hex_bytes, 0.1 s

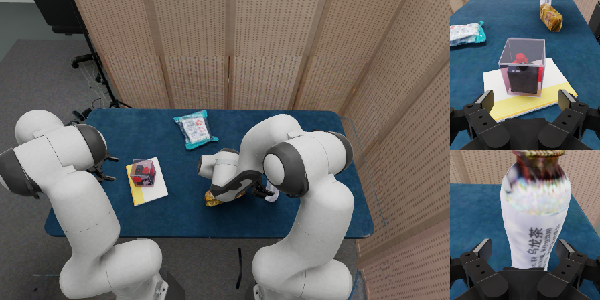R 204 1011 524, 88 47 1, 1 -1 -100, 85. L -454 990 576, 81 58 7, 8 0 -100, 85. Camera 1110, 1 82 57, 100 -1 0

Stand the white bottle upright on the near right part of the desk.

8008027C2800800800010800800800800800800001
